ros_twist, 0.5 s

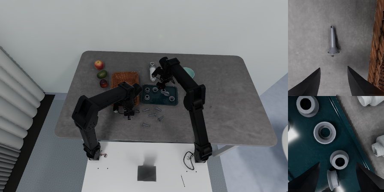R 461 -103 82, 12 12 -99, 84 -55 3, 48. L 252 110 75, 0 -1 -100, 100 4 0, 35. Camera -185 22 953, 54 0 -84, 2 -100 1

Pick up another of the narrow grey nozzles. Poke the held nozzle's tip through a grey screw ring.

right_twist: {linear: {x: 0.005, y: -0.027, z: -0.004}, angular: {x: -0.02, y: 0.04, z: 0.00}}
right_gripper: {position: 0.048}
left_twist: {linear: {x: 0.000, y: 0.000, z: 0.001}, angular: {x: -0.01, y: 0.00, z: -0.01}}
left_gripper: {position: 0.034}
